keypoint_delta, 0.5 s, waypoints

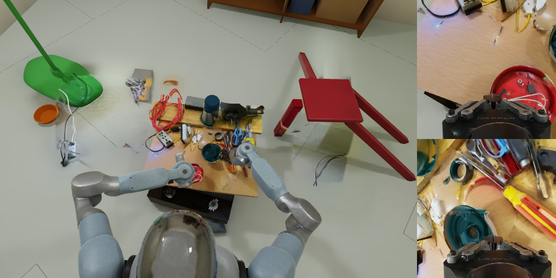R 88 1263 595, -37 87 33, 64 50 -58, 3. L -106 1233 482, -8 94 34, 98 0 22, 2. Camera 1514, 2 87 49, 100 -2 0

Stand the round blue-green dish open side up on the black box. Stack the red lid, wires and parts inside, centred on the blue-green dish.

R498492494503501498497496504 L495488494496500498504500501
